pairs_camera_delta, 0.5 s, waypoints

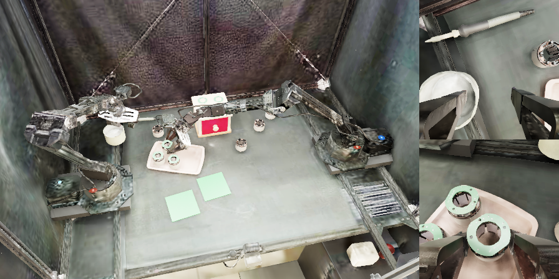R -171 31 1303, -67 65 35, -34 -70 63, 45. L -339 -56 1302, 7 33 94, 98 14 -12, 53. Camera 1040, 0 -66 -75

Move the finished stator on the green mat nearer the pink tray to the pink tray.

R: position x=-3 y=-10 z=+3 rotation rx=+0.2 ry=-0.3 rz=+1.6 grip=-13
